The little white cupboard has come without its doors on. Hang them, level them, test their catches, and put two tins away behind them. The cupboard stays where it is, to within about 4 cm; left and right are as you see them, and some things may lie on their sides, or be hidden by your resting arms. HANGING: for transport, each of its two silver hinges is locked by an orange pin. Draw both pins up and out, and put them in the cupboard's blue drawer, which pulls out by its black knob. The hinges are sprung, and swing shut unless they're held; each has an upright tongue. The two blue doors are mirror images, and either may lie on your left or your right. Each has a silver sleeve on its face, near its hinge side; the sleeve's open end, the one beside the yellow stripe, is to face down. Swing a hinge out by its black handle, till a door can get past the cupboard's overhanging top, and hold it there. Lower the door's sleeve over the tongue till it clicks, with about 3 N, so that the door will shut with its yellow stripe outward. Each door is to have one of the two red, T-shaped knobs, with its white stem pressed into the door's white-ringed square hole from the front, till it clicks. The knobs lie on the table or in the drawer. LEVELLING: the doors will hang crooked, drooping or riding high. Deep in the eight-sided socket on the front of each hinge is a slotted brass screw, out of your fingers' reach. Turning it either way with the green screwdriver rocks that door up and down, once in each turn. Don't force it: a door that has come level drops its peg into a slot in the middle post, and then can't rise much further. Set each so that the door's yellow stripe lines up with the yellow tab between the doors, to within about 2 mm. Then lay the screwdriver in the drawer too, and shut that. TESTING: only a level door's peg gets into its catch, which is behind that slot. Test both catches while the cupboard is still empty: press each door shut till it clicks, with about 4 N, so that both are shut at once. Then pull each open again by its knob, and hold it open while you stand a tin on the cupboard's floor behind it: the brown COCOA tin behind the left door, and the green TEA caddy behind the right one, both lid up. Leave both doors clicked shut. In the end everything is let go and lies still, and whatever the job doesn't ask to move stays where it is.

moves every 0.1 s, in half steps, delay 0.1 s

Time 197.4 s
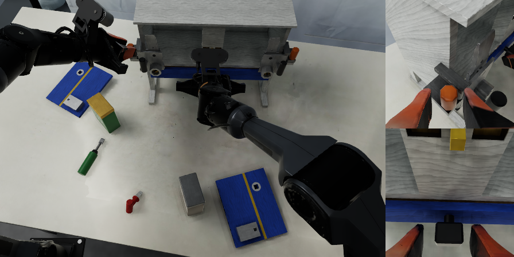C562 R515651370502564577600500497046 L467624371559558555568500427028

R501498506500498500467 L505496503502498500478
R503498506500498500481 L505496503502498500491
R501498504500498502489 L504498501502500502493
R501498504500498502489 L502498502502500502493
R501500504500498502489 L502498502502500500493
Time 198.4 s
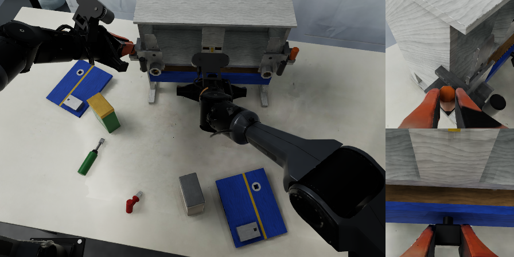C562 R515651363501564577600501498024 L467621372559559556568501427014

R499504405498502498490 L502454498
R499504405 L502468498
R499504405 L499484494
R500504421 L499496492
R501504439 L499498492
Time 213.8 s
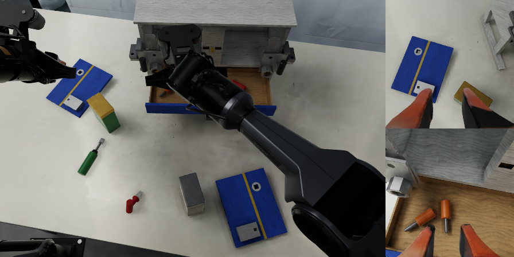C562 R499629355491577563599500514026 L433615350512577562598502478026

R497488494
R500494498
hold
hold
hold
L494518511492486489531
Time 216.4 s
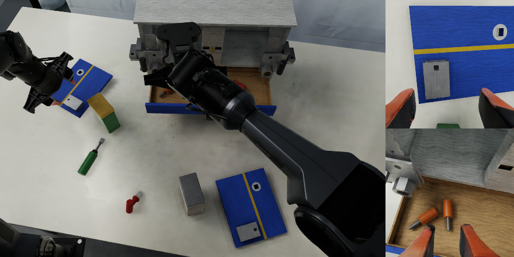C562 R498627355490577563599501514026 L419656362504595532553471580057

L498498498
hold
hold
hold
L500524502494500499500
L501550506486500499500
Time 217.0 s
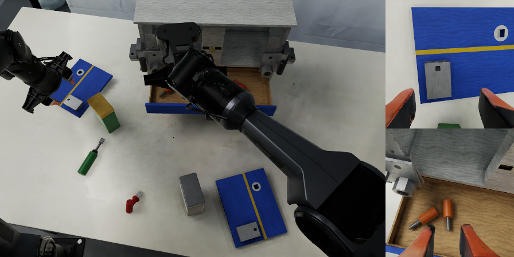C562 R498627355490577563599501514026 L419657362504595531553472580057

L501566506482500499500
L503568504479500498500
L505556503484502499500
L505546503486502499500
L504530501492502499500
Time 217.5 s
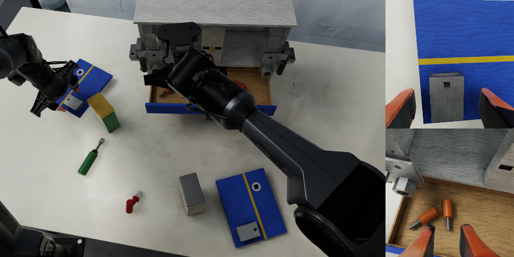C562 R498627355490577563599501514026 L418669364505598519552481583057

L506520501
L506510499
L506504501
L506502501498500500461
L504502501498500500461
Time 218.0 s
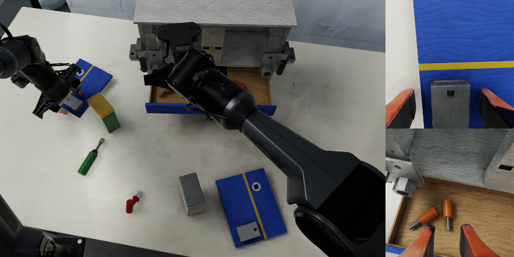C562 R498627355490577563599501514026 L418671363505598517552483584043

L506502501498502500475
L508504499500502500487
L506504499500502500487
L506504497498502498487
L506478497506502501490
L506454497514502501490
L504432499523500502490
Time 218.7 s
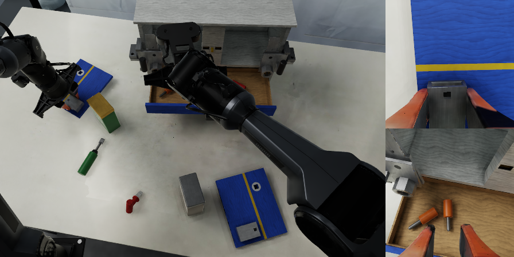C562 R498627355490577563599501514026 L419670362505598517552483583032

L497416509531500503490
L497434515525500502490
L497460515516500501490
L496480511510500500490
L496484509508498501490
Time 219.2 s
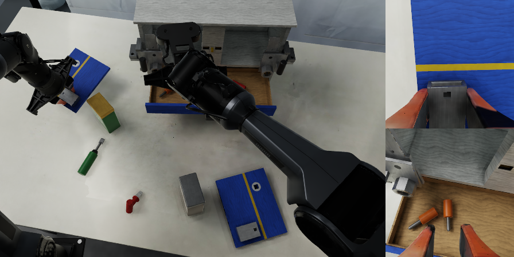C562 R498627355490577563599501514026 L419661362504596526553476581032

L496484511508498501490
L496484511510498500490
L498486511508498499490
L497492507
L498496502
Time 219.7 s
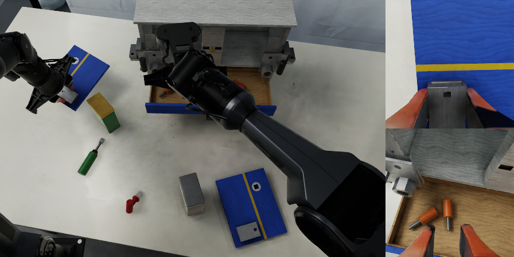C562 R498627355490577563599501514026 L419660363503596529553474580032

hold
hold
hold
hold
hold
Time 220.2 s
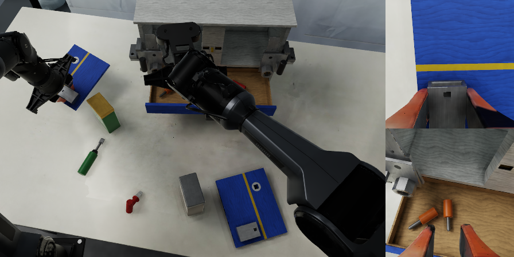C562 R498627355490577563599501514026 L419660363504595529553473580032

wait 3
R525490506500502500500 L500468500503504504490
R551480511500506500500 L502438498505508507490
R588470514500510500500 L498400488510514512490
R615464520500514500500 L494376481511518518490
R629462515500514500500 L474370482522518531490
R628462511500514502500 L457374487530518541490
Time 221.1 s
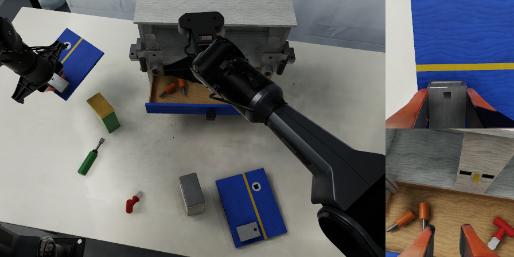C562 R514621357494577564600501508026 L418640362499592539560470574032

R626464501502514502500 L439386501542520553490
R624464498502514502500 L429400511550524562490
R623466492504514501500 L443412521554532563490
R621468486504514501500 L458414528557538565490
R614472481504512501500 L498420523556546561490
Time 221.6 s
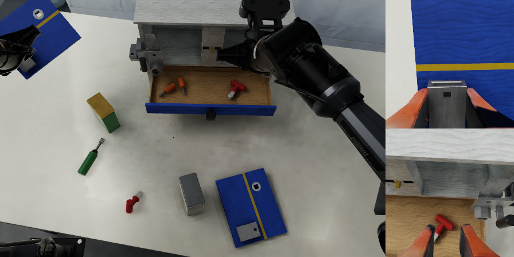C562 R540612356501576565600502497026 L406619364477568569583476551032

R606476479504512501500 L527426515555554557490
R584482481502508502500 L570438504552564552490
R564488482502508502500 L597448495547570546490
R543494488 L623462482542572543490
R529498493 L637472471539570538490
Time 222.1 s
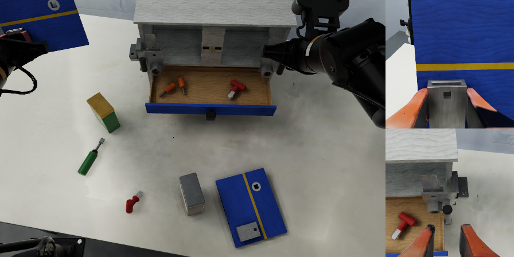C562 R557608351504575566599503490026 L418608363496533594600498505032

R518500499 L641484462534568528490
R510500500 L642496456526564522490
R506502501 L648510455517562513490
R504502501 L648520455510560508490
R505502503 L647530459501556506490
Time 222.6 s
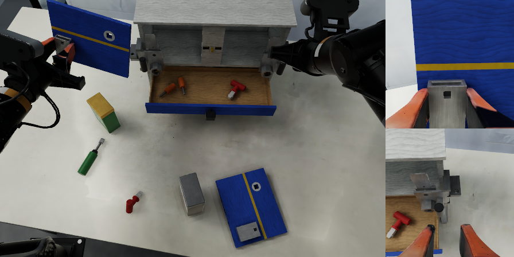C562 R558608351504575566599503490026 L445608355534519592592516463032

R505502503 L645536461494554503490
R504502501 L643544460490552502490
R502502502 L638552457486550503490
L635554447486548501490
L631552440484548501490
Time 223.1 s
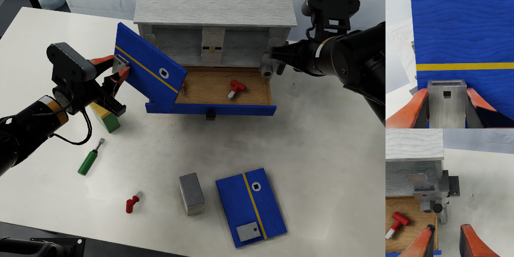C562 R559608351504575566599503490026 L473615347563523574572517433032

L626550430486548503490
L622552423486548503490
L612546421486544503490
L599544421486540503490
L577536433488532502490
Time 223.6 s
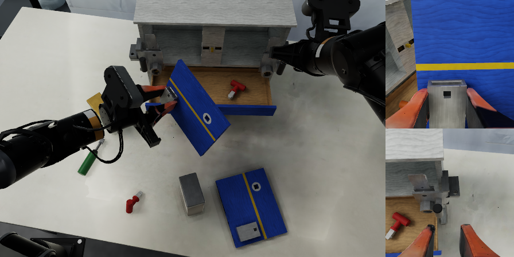C562 R559608351504575566599503490026 L496623332582530549547513413032

L559530445490526502490
L542522460492518501490
L531518470494514501490
L519514480494510499490
L514510487496506499490
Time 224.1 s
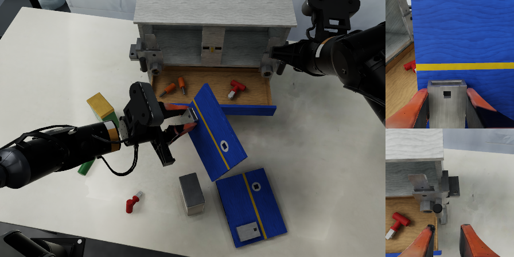C562 R559608351504575566599503490026 L503627325586532539537511408032

L510508490496504499490
L509508492
L507508495494504499490
L507508495494502499490
L507506495
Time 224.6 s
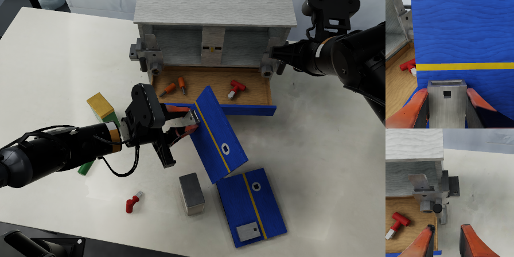C562 R559608351504575566599503490026 L504627325587533537536510407032

L506502497
hold
hold
R480498481499492504510
R460498460496484509510
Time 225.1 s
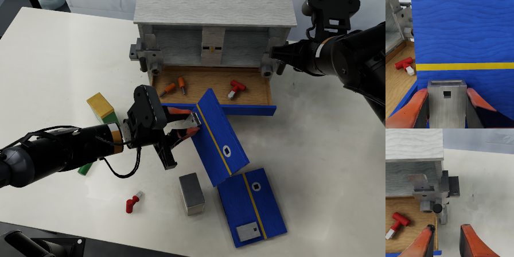C562 R559608351504575566600503491031 L505628324587533536535509407032

R435498435493472516505
R418498419489464520500
R406500409488460523500
R404502406486460523500
R403506402486458521500
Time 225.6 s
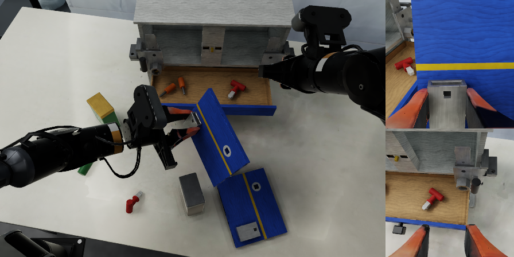C562 R544606336479577561598518512035 L505628324587533536535509407032

R404506399486458521500
R409506405486460521500
R417504411487462519500
R432504427488470514500
R447504441490476512500
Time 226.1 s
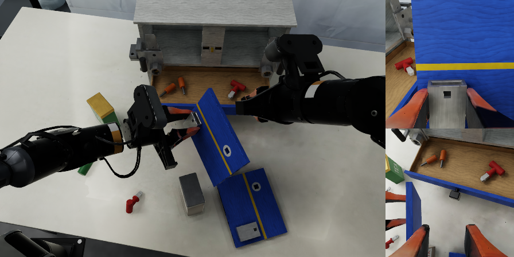C562 R528606320454576547588532534035 L505628324587533536535509407032

R464504456491482508500
R474504466493486505500
R483506475494492503500
R489506482496494501500
R493506485
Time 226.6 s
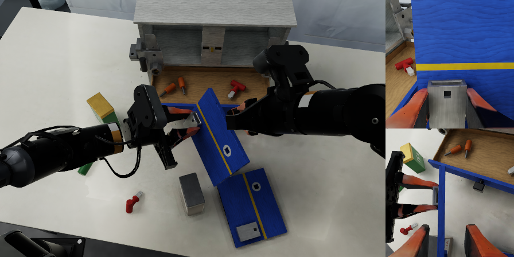C562 R523606315448575542585537538035 L505628324587533536535509407032

R494504487
R494504487
R494504487
R494504489
R497504492
R499502496
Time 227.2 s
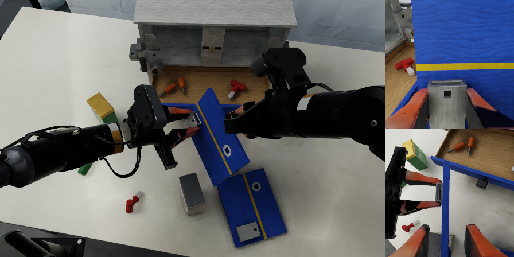C562 R522607314448575540584537539035 L505628324587533536535509407032

hold
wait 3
R487516508
R477530516
R477530518
R478532524
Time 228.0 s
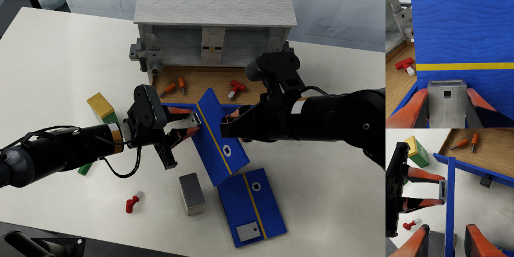C562 R520609314447575539584537541035 L505628324587533536535509407032

R480530524
R482528524
R486524521
R487522519
R489520518
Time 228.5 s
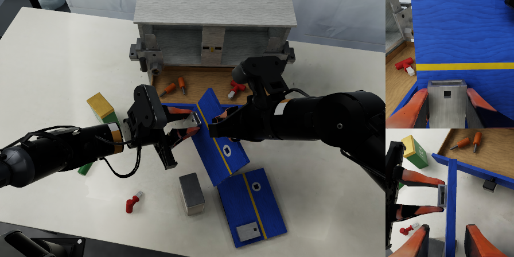C562 R517614316447575540584537540035 L505628324587533536535509407032

R489520518
R489520516
R489518516
R492514514
R494510513
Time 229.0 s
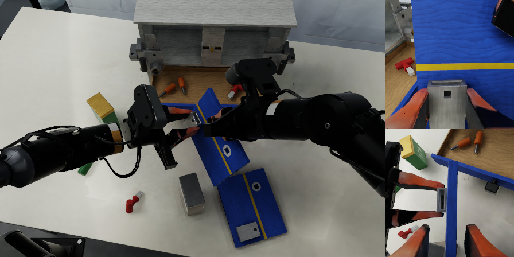C562 R515616318447575540584537540035 L505628324587533536535509407032

R496508511502500500464
R498508511502500500464
R498508511502502500480
R495506507500502500493
R495506507500502500493
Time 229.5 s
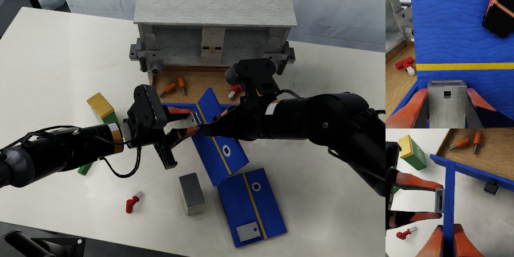C562 R515617318448575540584537541008 L505628324587533537536509407032

R497504507500502500493
R497502505 L502496498
R499502504 L502496498
L503494495
L503494495
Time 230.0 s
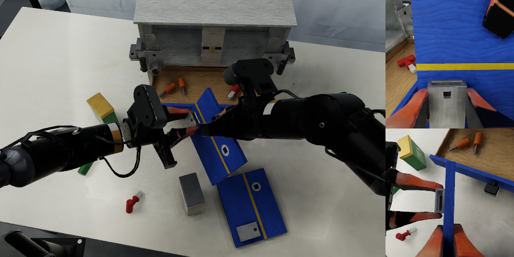C562 R515617319448575540584537540008 L504629325586534537536509407032

L503494495
L503496495
L503496495
L503496495
L503496495
L503496495
L501496496
L502496498
L502496498
L502496498
L502496498502502498527
L502496498502502498527
L500502500502500502517
R501488496 L490520512500494510500
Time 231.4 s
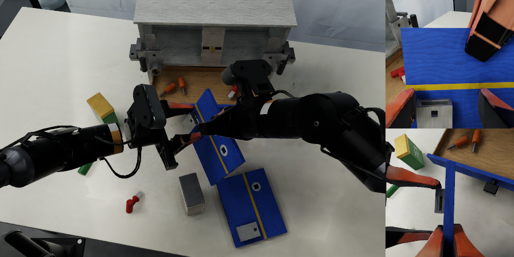C562 R515619320449576540584537539008 L507625322590528533533508406057

R501488496 L484524515500492512500
R501490496 L486522515500494510500
R501490496 L490516510499496508500
R501490496 L493510505
R501494496 L496506503
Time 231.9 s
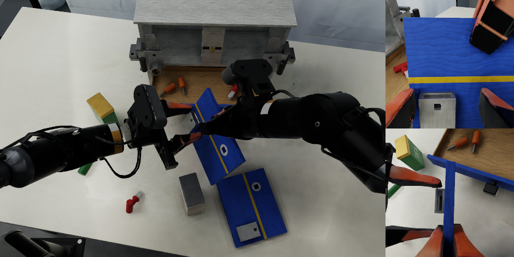C562 R515618319448576540584537539008 L505627324588532536535509407057

R499498496
hold
L480494491
L463486484
L443472486499496496500
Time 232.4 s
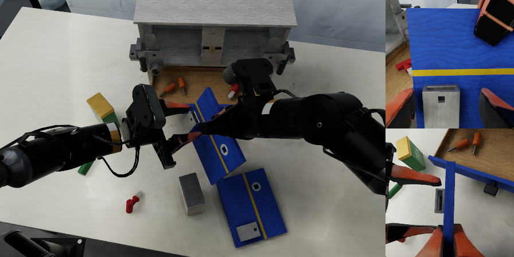C562 R515618319448575540584537539008 L502626324587533537536511407057

L433464488499492492500
L441450523497476484479
L451440556496464478479
R506496501494512511493 L452434584493452473489
R512490500486524523493 L448426603490444469500
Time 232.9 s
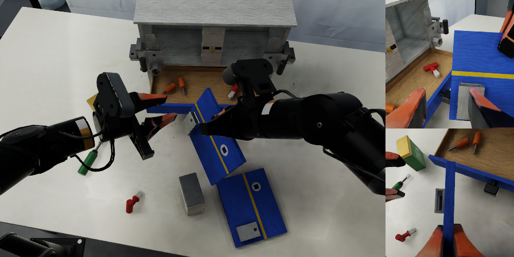C562 R515617319448575540584537539008 L491616331582525552552507415036

R518484501475540539493 L438426609483438462500
R523478506467554551493 L431432604476434458500
R528474509464560557493 L433448589465436452500
R531472513464562559493 L436462575458440449500
R533470516464562561493 L450482552448450447500
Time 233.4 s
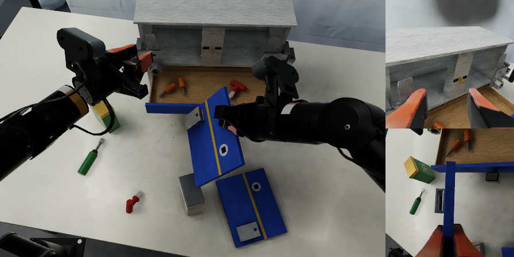C562 R519614318440567544575566503008 L477602352556516582582475449036

R533470516464562561493 L466498535443458445500
R536470518465560563493 L481510518439462442500
R540468517465560563493 L489516508438464440500
R544468518465560565493 L504520491434468441500
R546468520465558565493 L519524480434472439500
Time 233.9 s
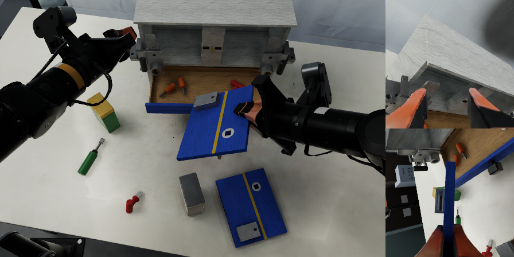C562 R526607320435552555536585461008 L471601356539532586573432492036

R546472520469554563493 L545522457430484442500
R546474518472550560493 L569520441430494440500
R539480513478540549493 L590510423431508443500
R533484512481532540493 L604500412435516445500
R524490510487522529493 L608484403442524450500
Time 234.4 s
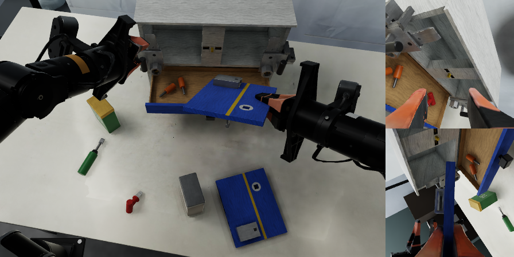C562 R533602322438540567491582443008 L483602345551551569539414534036

R518494507490518522493 L606470399447528453500
R513496506493512516493 L595462406456530459500
R509498504494508511493 L584458412463530464500
R507500505495506507493 L566464429473526472500
R505502503495504507493 L552470442480522479500
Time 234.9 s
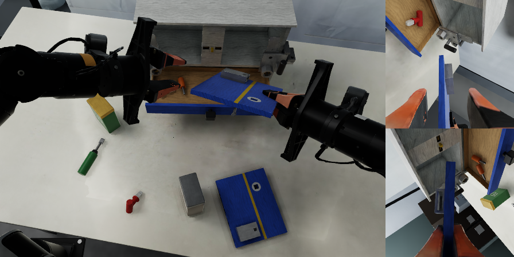C562 R535601323439538570482579441008 L500594327576549543522419555036

R505500503497504507493 L537480459487516486500
R505500503497504505493 L529488470492512491500
R505502503 L519494482495508495500
R502502502 L514498489497506496500
L511502492
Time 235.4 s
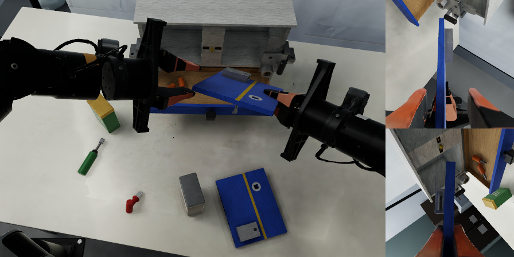C562 R536601323439537570480578441008 L504590322581547536520421558036

L509502494
L509504494
L507504495
L507504495
L505502495
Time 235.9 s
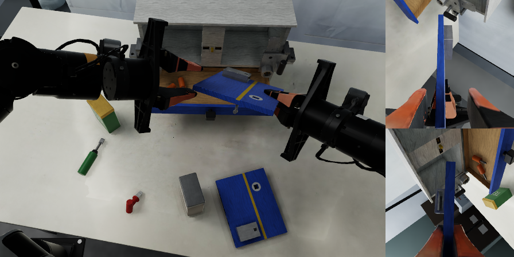C562 R536601323439537570479578441008 L505590322582546535520421558036

L504504497
hold
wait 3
L516514507
L528526511498502500500
L527524515
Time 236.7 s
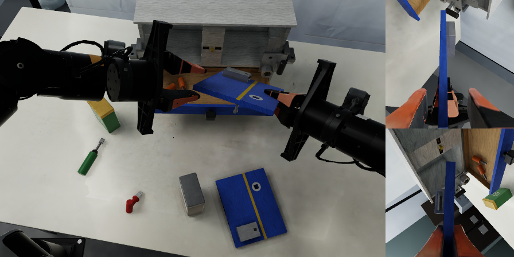C562 R536602323439537570479578441008 L508592322582547533522422558036

L526520518
L523514516500498498500
L523512514
L517510513
L515506514
